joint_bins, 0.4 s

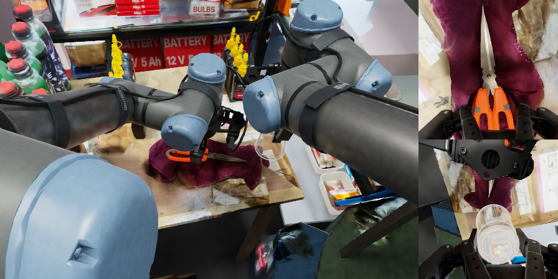R joints -68 -95 -111 -64 90 -64, 506 -248 165, 0 0 -100, 100 -9 0, 60. L joints -114 -123 -95 -52 90 85, 533 -74 34, 0 0 -100, -94 34 0, 53. Camera 76 -5 752, 57 -11 -81, -11 -99 6

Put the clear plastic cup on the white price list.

128 128 128 128 128 128 175 128 127 128 129 128 131 233
